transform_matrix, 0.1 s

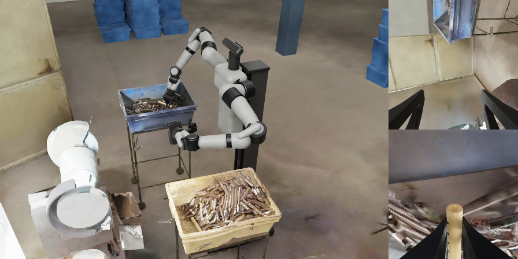R 231 -446 796, 15 -12 -98, 65 76 1, 14. L 380 114 991, 17 -92 -35, -6 34 -94, 62. Camera 741 1503 1972, -28 -78 -56, -94 34 0
right matrix: -0.744 0.651 0.152 0.231 0.640 0.759 -0.117 -0.446 -0.192 0.011 -0.981 0.796; gripper: 0.014
left matrix: -0.983 -0.063 0.171 0.380 -0.182 0.343 -0.921 0.114 -0.001 -0.937 -0.349 0.991; gripper: 0.062

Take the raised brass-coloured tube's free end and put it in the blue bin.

right matrix: -0.750 0.644 0.155 0.230 0.634 0.765 -0.112 -0.447 -0.191 0.014 -0.981 0.790; gripper: 0.000
left matrix: -0.983 -0.063 0.171 0.380 -0.182 0.343 -0.922 0.114 -0.001 -0.937 -0.349 0.991; gripper: 0.063
